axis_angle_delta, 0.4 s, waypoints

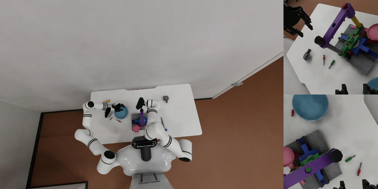R 359 -71 272, 14 1 -99, 89 -44 12, 39. L 398 173 244, 7 -67 -74, -55 59 -59, 38. Camera 74 11 1396, 36 -2 -93, -10 -100 -1

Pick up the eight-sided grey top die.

right position: 0.4 -11.6 -5.5; rotation: 0.25 -0.63 -0.73 28.2; gripper: 3.8
left position: 0.0 0.0 0.0; gripper: 3.9
